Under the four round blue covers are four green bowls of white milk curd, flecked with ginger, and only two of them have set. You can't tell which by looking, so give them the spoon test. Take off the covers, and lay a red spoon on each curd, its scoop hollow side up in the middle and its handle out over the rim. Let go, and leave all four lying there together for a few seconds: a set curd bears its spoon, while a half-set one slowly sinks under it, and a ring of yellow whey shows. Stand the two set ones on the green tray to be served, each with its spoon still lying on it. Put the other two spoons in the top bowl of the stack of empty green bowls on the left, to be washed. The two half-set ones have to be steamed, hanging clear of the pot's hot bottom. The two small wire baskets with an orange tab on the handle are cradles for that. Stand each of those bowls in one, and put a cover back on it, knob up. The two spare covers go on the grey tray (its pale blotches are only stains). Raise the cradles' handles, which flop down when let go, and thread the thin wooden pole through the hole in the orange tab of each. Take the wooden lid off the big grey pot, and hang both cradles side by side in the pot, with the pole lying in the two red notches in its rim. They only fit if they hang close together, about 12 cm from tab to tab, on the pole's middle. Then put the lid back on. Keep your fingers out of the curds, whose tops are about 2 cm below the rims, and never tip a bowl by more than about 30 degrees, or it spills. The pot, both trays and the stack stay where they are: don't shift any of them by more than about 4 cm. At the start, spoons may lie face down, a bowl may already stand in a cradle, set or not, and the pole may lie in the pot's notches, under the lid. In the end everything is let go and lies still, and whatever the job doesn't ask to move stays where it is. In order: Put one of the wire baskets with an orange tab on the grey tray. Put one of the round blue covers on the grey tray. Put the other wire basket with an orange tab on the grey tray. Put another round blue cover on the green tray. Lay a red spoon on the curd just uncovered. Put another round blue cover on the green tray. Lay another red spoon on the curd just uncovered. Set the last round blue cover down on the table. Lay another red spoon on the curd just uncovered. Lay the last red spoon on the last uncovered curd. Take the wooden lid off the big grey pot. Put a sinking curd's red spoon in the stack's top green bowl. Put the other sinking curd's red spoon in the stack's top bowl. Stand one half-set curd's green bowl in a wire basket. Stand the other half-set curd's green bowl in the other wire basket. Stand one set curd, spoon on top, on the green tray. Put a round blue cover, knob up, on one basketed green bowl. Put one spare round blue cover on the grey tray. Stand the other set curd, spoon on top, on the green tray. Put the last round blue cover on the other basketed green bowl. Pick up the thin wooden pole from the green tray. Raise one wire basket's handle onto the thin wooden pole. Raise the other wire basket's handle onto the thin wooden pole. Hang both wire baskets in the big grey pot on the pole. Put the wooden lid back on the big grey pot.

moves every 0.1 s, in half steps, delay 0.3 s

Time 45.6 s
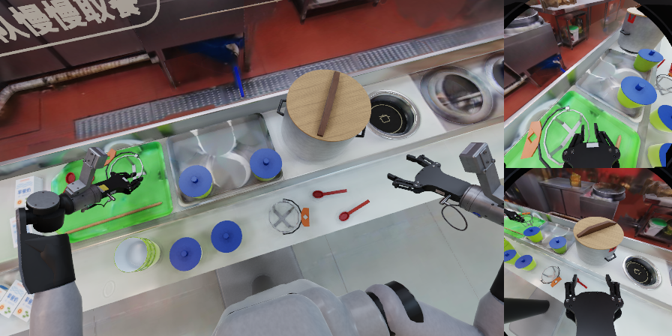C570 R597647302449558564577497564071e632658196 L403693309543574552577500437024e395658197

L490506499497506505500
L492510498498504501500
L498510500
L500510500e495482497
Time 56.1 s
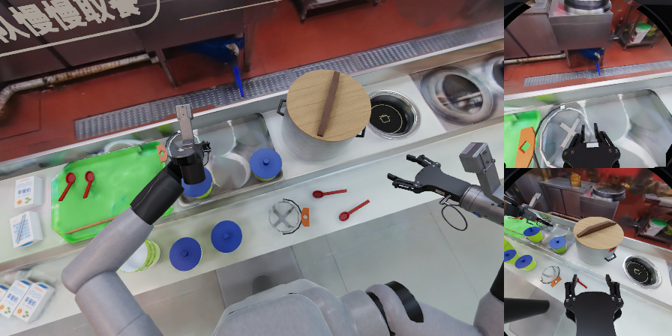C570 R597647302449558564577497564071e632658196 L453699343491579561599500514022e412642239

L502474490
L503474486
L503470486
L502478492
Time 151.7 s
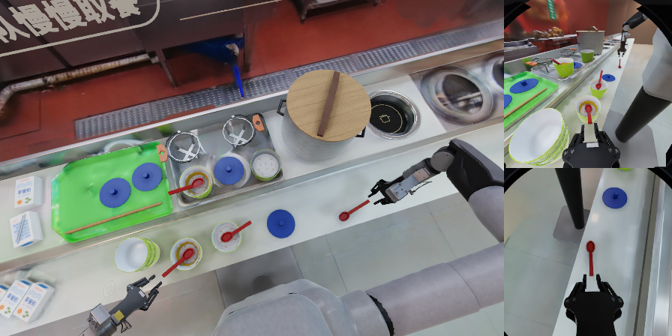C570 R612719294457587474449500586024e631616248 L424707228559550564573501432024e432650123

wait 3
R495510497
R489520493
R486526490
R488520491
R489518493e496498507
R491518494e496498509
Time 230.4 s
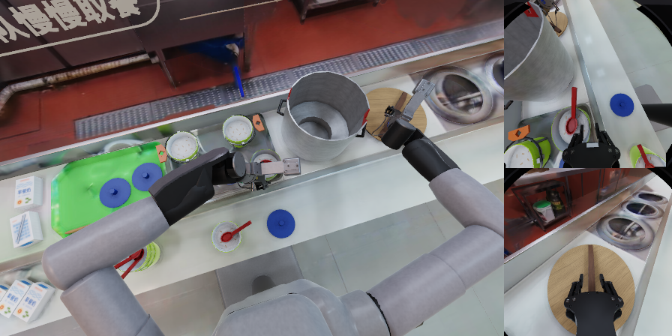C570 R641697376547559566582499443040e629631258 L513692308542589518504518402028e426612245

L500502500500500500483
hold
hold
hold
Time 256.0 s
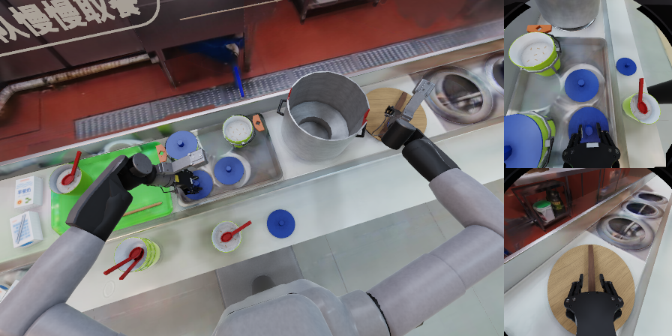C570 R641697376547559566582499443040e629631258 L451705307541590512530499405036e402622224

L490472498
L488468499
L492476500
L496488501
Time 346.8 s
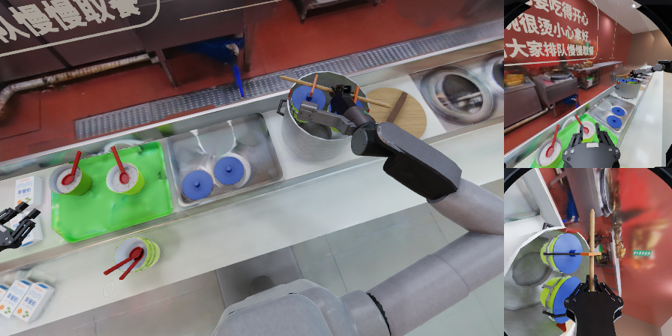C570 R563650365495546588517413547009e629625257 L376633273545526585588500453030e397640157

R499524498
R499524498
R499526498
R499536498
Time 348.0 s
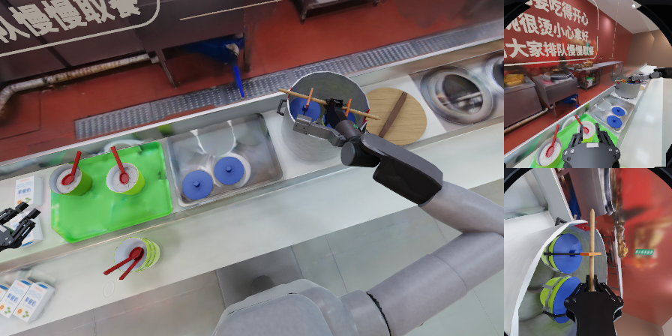C570 R563666365495546589518413546010e629629257 L376633273545526585588500453030e397640157

R499512496496498499522
R499510496496500499517
R503510497
R501514496
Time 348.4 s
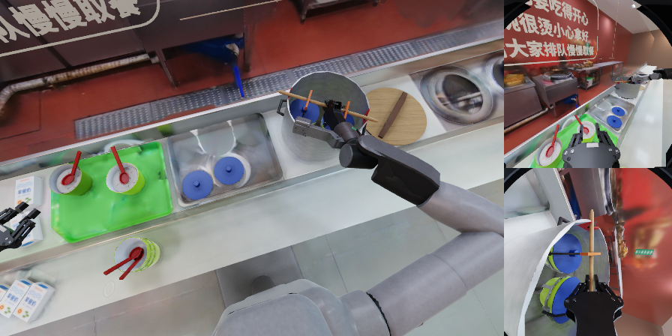C570 R562667365495545589517413546020e629629257 L376633273545526585588500453030e397640157

R501514496
R501514496
R501506486
R502498476
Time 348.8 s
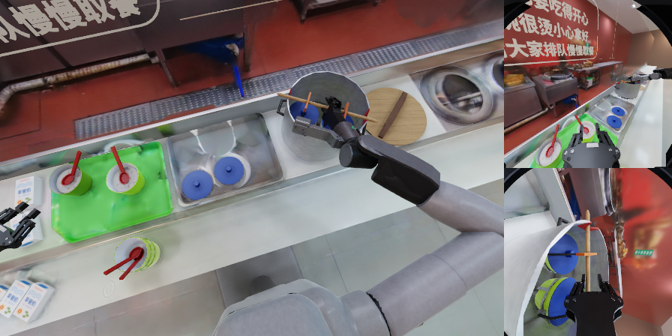C570 R562667365495545589517413545029e629629257 L376633273545526585588500453030e397640157

R501500480
R502498482
R504496476
R503490472
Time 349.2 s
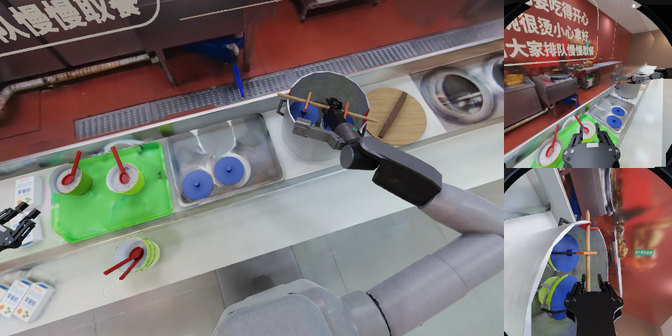C570 R562666363495546589517413546029e630629256 L376633273545526585588500453030e397640157

R500494475
R502494478
R502496476
R501500482
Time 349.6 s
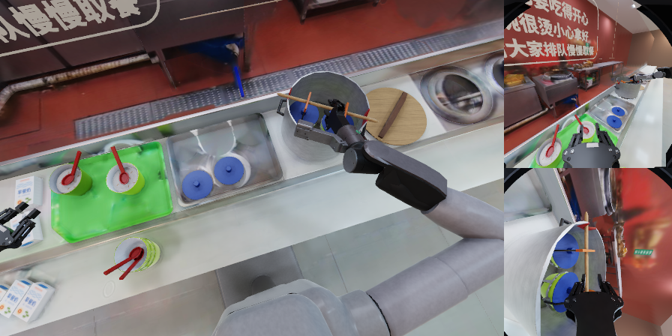C570 R563663359495546589517413546030e631630254 L376633273545526585588500453030e397640157

R501508490
R501512494
R501514494
R500514494
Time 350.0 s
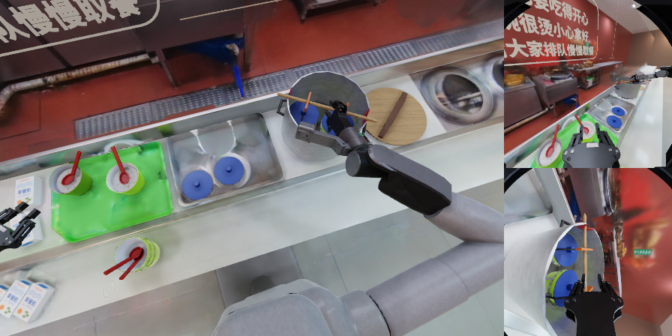C570 R563660357495545589517413545030e632631252 L376633273545526585588500453030e397640157

R500514494
R500514494
R500514494
R500514494
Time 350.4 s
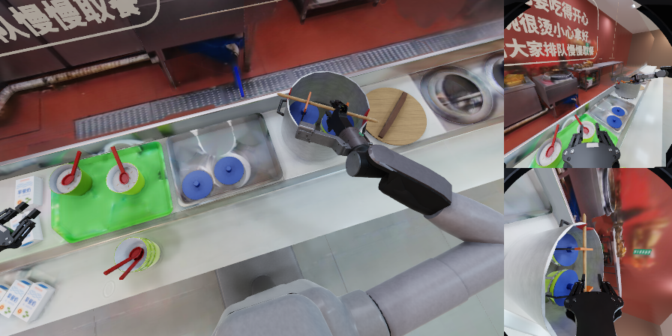C570 R563660357495545589517413545030e632631252 L376633273545526585588500453030e397640157

R501510496
R500508498
R500504498
hold
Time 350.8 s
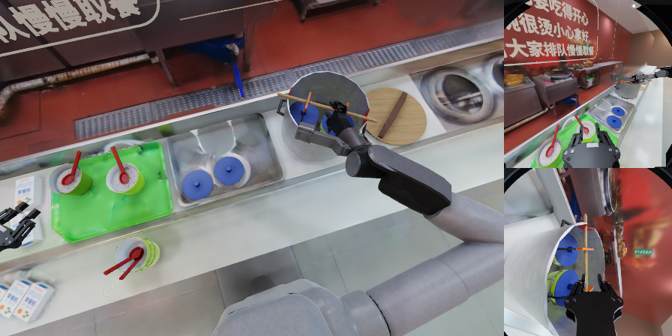C570 R563661356495546589517413546030e632631252 L376633273545526585588500453030e397640157

hold
hold
hold
hold
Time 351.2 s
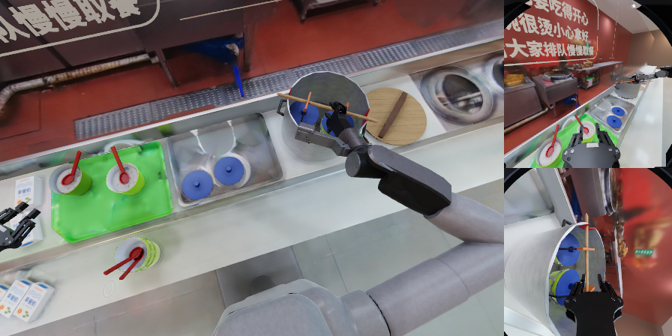C570 R563661356495546588517413547030e632631252 L376633273545526585588500453030e397640157

hold
hold
hold
hold
hold
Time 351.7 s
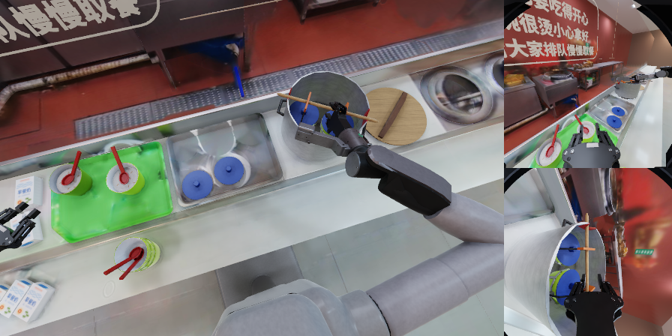C570 R563661356495547588517413547030e632631252 L376633273545526585588500453030e397640157

hold
hold
hold
hold
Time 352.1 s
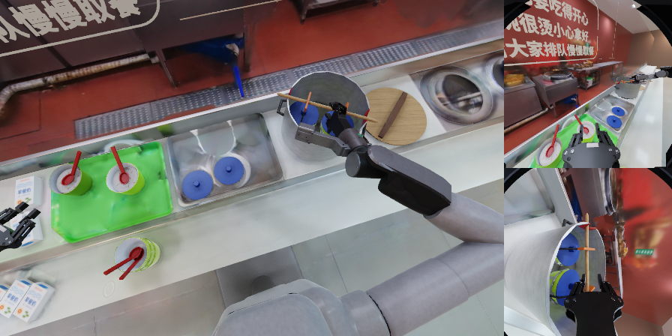C570 R563661356495547588517413547030e632631252 L376633273545526585588500453030e397640157

hold
hold
hold
hold
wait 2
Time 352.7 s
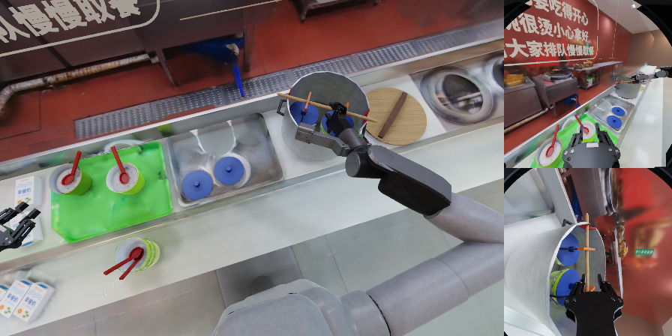C570 R563661356495547588517413547030e632631252 L376633273545526585588500453030e397640157

hold
hold
hold
hold
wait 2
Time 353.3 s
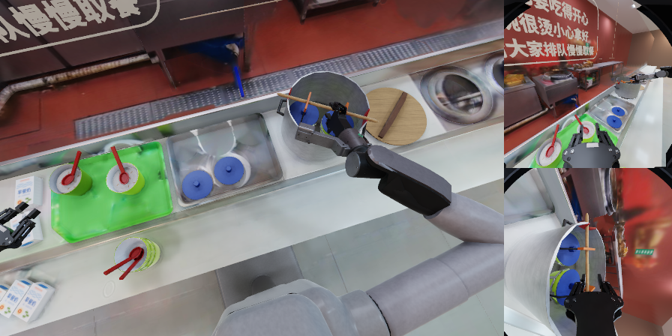C570 R563661356495547588517413547030e632631252 L376633273545526585588500453030e397640157

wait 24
R501500502501500502500e501504496
R504498507502500509500e503506495
R507492514502502517500e504508491
R515484522502508525500e505510489
R524478529504512532500e508512485
R535474534507514539500e509514482
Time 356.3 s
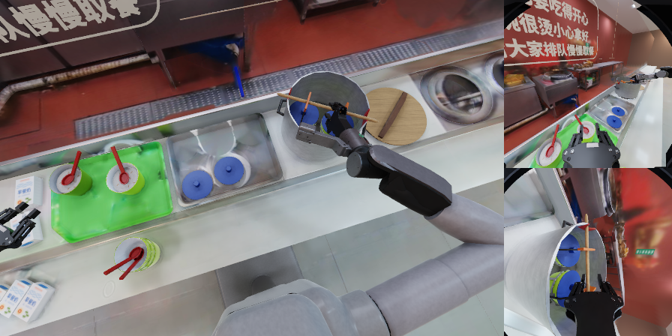C570 R563662356493546588521414547030e633632251 L376633273545526585588500453030e397640157

R551470536508520543500e510516476
R567464538509526546500e510516476
R581462537511530548500e508516475
R594464534511534548500e509514473
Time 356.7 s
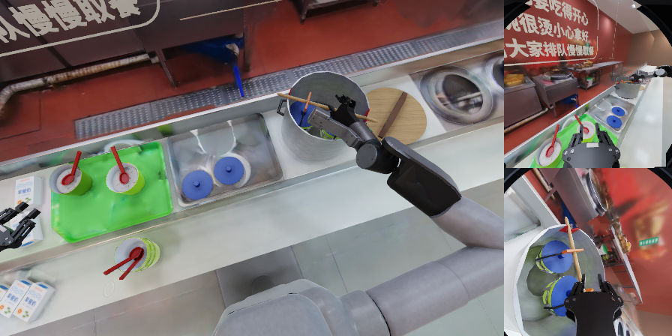C570 R567658362489542590546421542030e634635248 L376633273545526585588500453030e397640157

R606468529511538546500e508512475
R608476521510538542500e508510477
R606484512507536537500e506510477
R596490506505532530500e505508481
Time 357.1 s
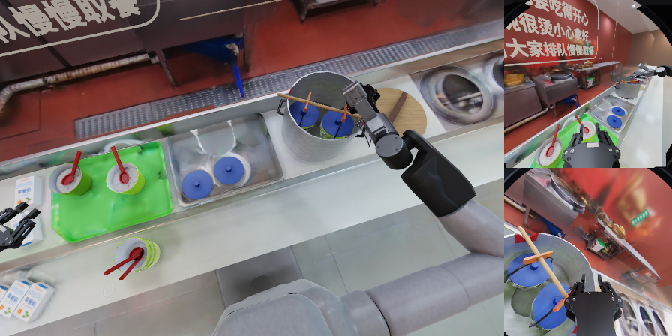C570 R583651368497533594577441523030e636638243 L376633273545526585588500453030e397640157

R574492502504524524500e504506484
R545496501503514513500e502502490
R522496502501506504500e501500496
R508496502
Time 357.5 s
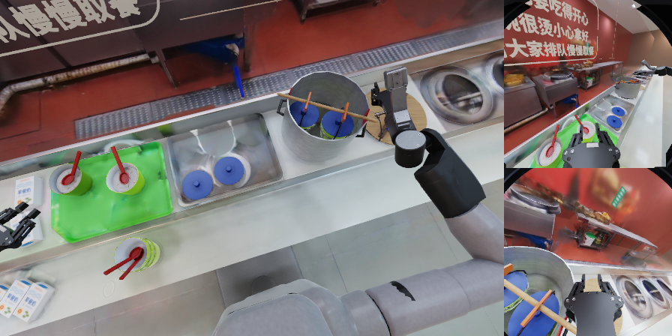C570 R602649370511530595592462501030e637639240 L376633273545526585588500453030e397640157

R504496501
hold
hold
hold
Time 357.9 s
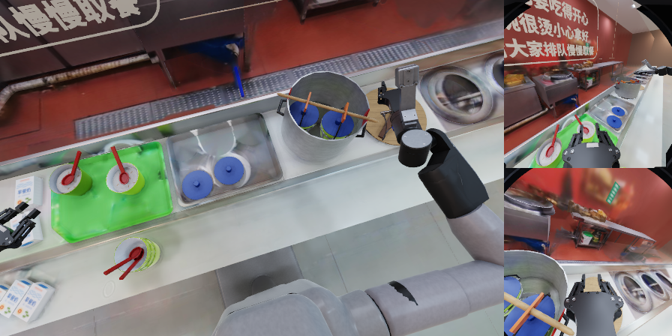C570 R606648370514530594594465497030e637639239 L376633273545526585588500453030e397640157

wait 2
R507510506499504504500e499498504
R522536518495510513500e497492514
R542572531490518522500e493484527
R565606537484530529500e488482538
R584632534481540532500e484482547
R597644523481548532500e480488553
R604644504482554529500e479494552
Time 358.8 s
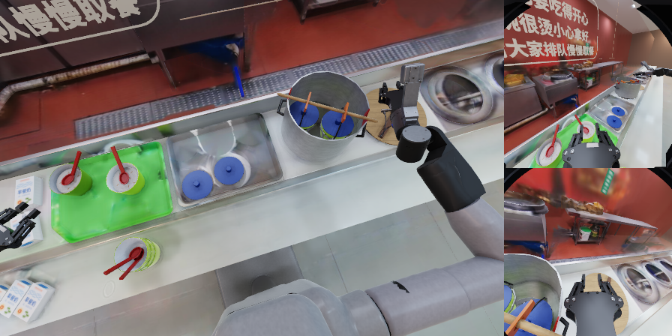C570 R613658374519536591597478488030e636638242 L376633273545526585588500453030e397640157

R596630489484550521500e478500546
R575606482486540515500e482504537
R547566485492526508500e488504524
R516526494498510501500e493502513
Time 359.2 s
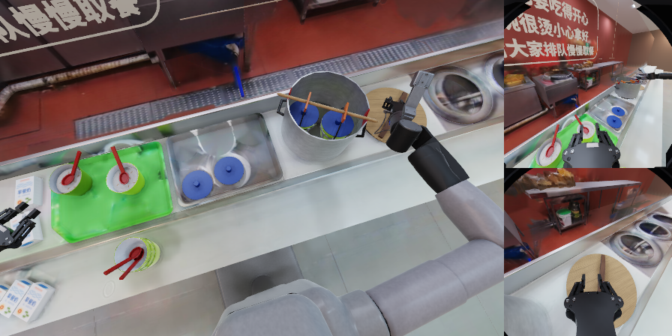C570 R633685377538553576590498456030e633636251 L376633273545526585588500453030e397640157

R500506500
hold
R495498503
R495500503
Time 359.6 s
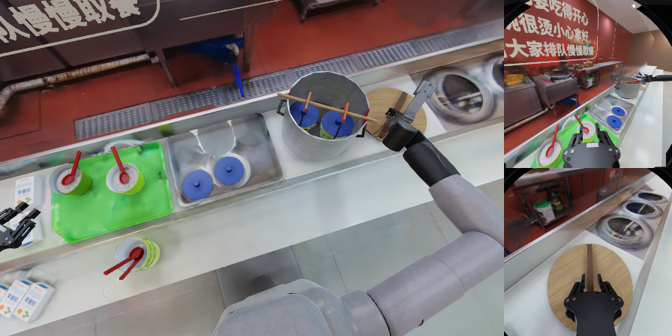C570 R641696374546559566582500443030e631636255 L376633273545526585588500453030e397640157

R495500503
hold
hold
hold
hold
